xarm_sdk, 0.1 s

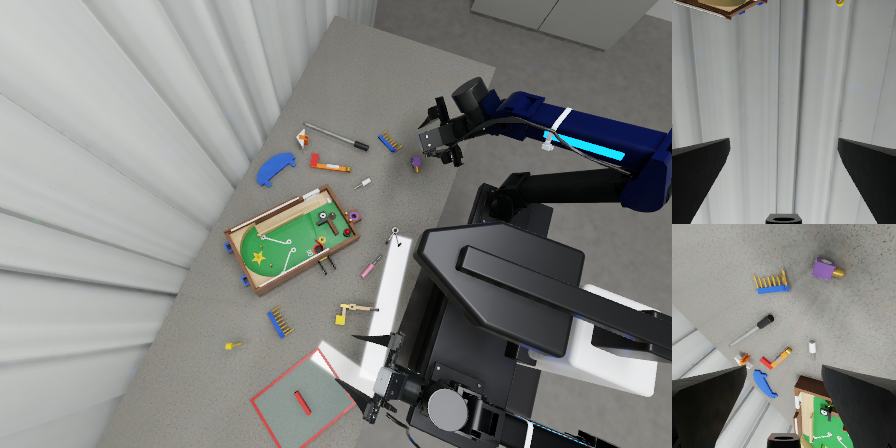R 257 -316 206, 54 -2 -84, -64 64 -43, 66. L 247 251 279, 100 0 -8, -1 100 -3, 84. Camera 303 190 962, 11 -26 -96, -92 -39 0
right.set_servo_cartesian([257.5, -316.2, 205.8, -153.0, 19.3, -125.5])
right.set_gripper_position(668)
left.set_servo_cartesian([247.4, 251.1, 279.0, -158.3, 85.0, -158.0])
left.set_gripper_position(850)

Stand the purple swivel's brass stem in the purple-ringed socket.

right.set_servo_cartesian([258.2, -328.5, 179.1, -165.0, 11.3, -112.2])
right.set_gripper_position(542)
